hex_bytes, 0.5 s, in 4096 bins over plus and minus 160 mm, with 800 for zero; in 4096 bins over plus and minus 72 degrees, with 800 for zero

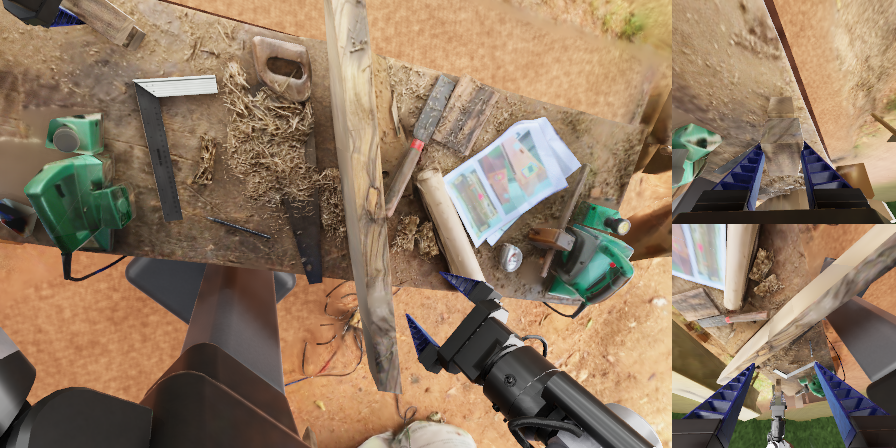R 254 532 -304, -22 96 17, -60 0 -80, 86. L -245 740 137, 17 98 -12, 60 -1 80, 46. Camera 811, 18 94 -30, 98 -19 0

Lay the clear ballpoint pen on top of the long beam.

80080080080080080027A7F57F8809801803809554
